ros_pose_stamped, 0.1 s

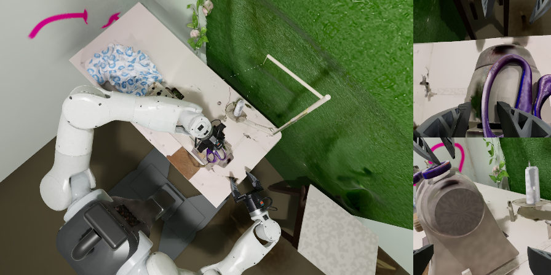R 439 -213 145, 35 92 -17, 88 -39 -28, 80. L 470 -47 233, 13 -48 -87, -99 1 -15, 23. Camera 326 -98 1133, 14 13 -98, 69 -72 1
right_pose: {position: {x: 0.4389, y: -0.2131, z: 0.1446}, orientation: {x: -0.685, y: -0.341, z: -0.473, w: 0.437}}
right_gripper: {position: 0.0796}
left_pose: {position: {x: 0.4703, y: -0.0470, z: 0.2326}, orientation: {x: 0.669, y: -0.698, z: 0.224, w: 0.123}}
left_gripper: {position: 0.0234}

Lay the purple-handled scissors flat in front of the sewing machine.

right_pose: {position: {x: 0.4389, y: -0.2131, z: 0.1445}, orientation: {x: -0.685, y: -0.342, z: -0.472, w: 0.437}}
left_pose: {position: {x: 0.4700, y: -0.0492, z: 0.2279}, orientation: {x: 0.669, y: -0.699, z: 0.223, w: 0.124}}
